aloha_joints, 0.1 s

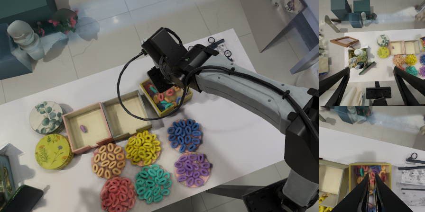R joints 27 114 86 -38 5 11, 431 -111 88, 41 10 -91, 24 -97 0, 14. L joints 12 77 99 -83 6 12, 279 350 320, 48 -1 -88, -3 -100 -1, 98. Camera 150 -4 759, 28 -10 -96, -35 -94 0
[0.210, 1.347, 1.726, -1.456, 0.109, 0.211, 1.00, 0.465, 1.998, 1.510, -0.656, 0.094, 0.199, 0.14]

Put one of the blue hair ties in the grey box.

[0.210, 1.347, 1.726, -1.456, 0.109, 0.211, 1.00, 0.416, 1.979, 1.431, -0.605, 0.106, 0.105, 0.13]
